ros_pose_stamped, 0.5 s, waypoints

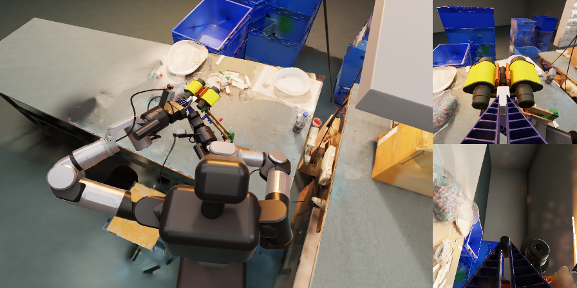R 503 159 356, 81 58 -1, -7 11 99, 13. L 469 136 437, 80 -56 -22, -56 -82 5, 10. Camera -172 -22 1221, 49 3 -87, 8 -100 1
right_pose: {position: {x: 0.5026, y: 0.1592, z: 0.3556}, orientation: {x: 0.283, y: 0.650, z: 0.605, w: 0.362}}
right_gripper: {position: 0.0129}
left_pose: {position: {x: 0.4690, y: 0.1364, z: 0.4370}, orientation: {x: 0.750, y: -0.217, z: 0.591, w: 0.201}}
left_gripper: {position: 0.0097}

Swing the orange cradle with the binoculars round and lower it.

right_pose: {position: {x: 0.5025, y: 0.1593, z: 0.3554}, orientation: {x: 0.280, y: 0.651, z: 0.606, w: 0.360}}
right_gripper: {position: 0.0000}
left_pose: {position: {x: 0.4735, y: 0.1336, z: 0.4380}, orientation: {x: 0.750, y: -0.216, z: 0.592, w: 0.201}}
left_gripper: {position: 0.0000}
